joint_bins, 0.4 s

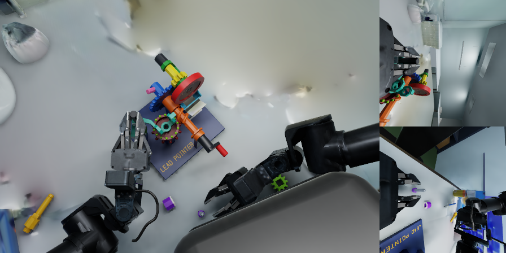R joints -32 -55 97 -111 -17 -4 21, 142 -18 84, -19 83 -53, 97 23 1, 32. L joints -26 49 -89 -100 29 -36 49, 396 92 206, 93 -38 3, -38 -93 0, 17. Camera 164 42 907, 23 -9 -97, -36 -93 0

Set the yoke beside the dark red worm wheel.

128 128 128 128 128 128 128 76 128 129 128 128 128 127 127 77
